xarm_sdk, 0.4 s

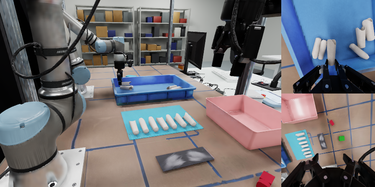R 496 -461 350, -7 1 -100, -21 -98 0, 87. L 318 358 67, 0 0 -100, -22 -98 0, 25. Camera 213 -791 448, 20 90 -37, 98 -22 1
right.set_servo_cartesian([495.6, -461.2, 350.0, 180.0, 4.1, -11.9])
right.set_gripper_position(846)
left.set_servo_cartesian([317.5, 358.0, 66.7, 179.9, 0.2, -12.8])
left.set_gripper_position(243)

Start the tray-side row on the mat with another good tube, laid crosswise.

right.set_servo_cartesian([495.7, -461.0, 350.1, 180.0, 4.1, -11.9])
left.set_servo_cartesian([338.8, 329.4, 150.1, 179.9, 0.2, -4.8])
left.set_gripper_position(0)
